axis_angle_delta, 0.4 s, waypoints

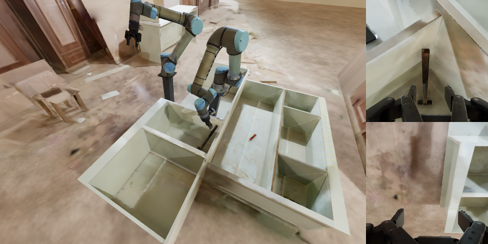R 371 -363 881, 48 1 -87, 1 100 2, 87. L 447 400 400, -26 26 -93, 59 80 6, 50. Camera 1253 590 1354, -58 -32 -75, -48 88 0

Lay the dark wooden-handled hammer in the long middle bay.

right gripper: 8.8
left position: -0.3 -1.4 -6.8; rotation: 0.54 0.70 -0.47 2.7; gripper: 5.0
